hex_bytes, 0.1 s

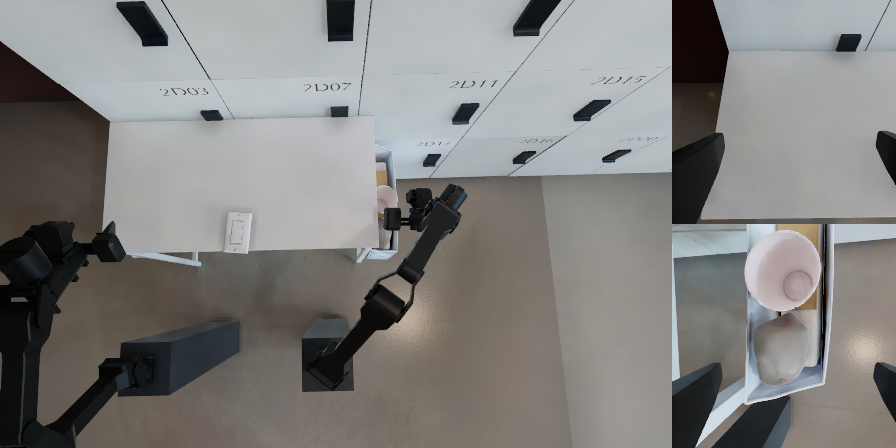R 198 1131 208, -25 94 24, 97 25 3, 86. L -535 836 135, 0 65 76, 100 -2 2, 86. Camera 1119, -1 99 17, 100 1 0

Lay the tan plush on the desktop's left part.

78A85294189776F82600080080080080080080000C
